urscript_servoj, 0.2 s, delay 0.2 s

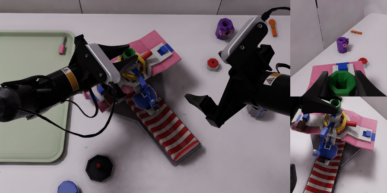R joints 23 72 -53 31 34 -52, 294 -109 269, 51 57 -64, 79 -60 9, 98. L joints -18 107 -45 44 -52 -17, 391 46 188, 59 -77 -22, -80 -59 -9, 25. Camera -28 -8 864, 43 2 -90, 2 -100 -1
servoj([0.4063, 1.2522, -0.9210, 0.5377, 0.5850, -0.8997]) # right
rq_move(5) # right
servoj([-0.3204, 1.8750, -0.7927, 0.7741, -0.9075, -0.2931]) # left
rq_move(192) # left

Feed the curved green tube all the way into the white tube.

rq_move(3) # right
servoj([-0.3189, 1.8772, -0.7927, 0.7751, -0.9124, -0.2939]) # left
rq_move(158) # left
